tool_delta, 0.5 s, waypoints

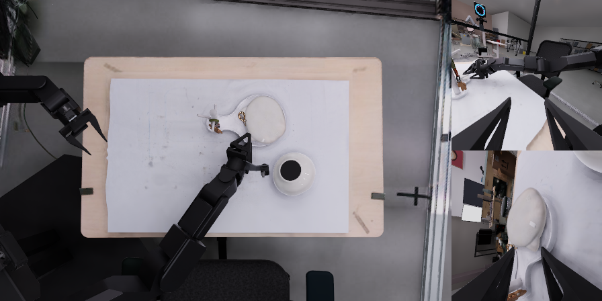R 75 1471 109, 40 47 79, 11 83 -55, 44. L -363 1309 84, 68 4 -74, -72 -19 -67, 54. Camera 1515, 0 100 5, 100 0 0

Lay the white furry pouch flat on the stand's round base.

R499491442493495470501 L500500500500500500501
